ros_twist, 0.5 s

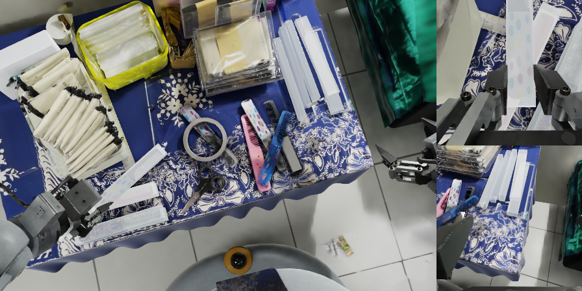R 290 -333 190, 76 23 -61, 27 -96 -2, 98. L 316 231 64, 25 -47 -85, -87 -48 1, 27. Camera 157 37 1153, 19 -5 -98, -24 -97 0

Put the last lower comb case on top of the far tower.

right_twist: {linear: {x: 0.000, y: 0.000, z: 0.000}, angular: {x: 0.00, y: 0.00, z: 0.00}}
right_gripper: {position: 0.098}
left_twist: {linear: {x: -0.008, y: 0.067, z: -0.004}, angular: {x: 0.00, y: -0.01, z: -0.45}}
left_gripper: {position: 0.000}
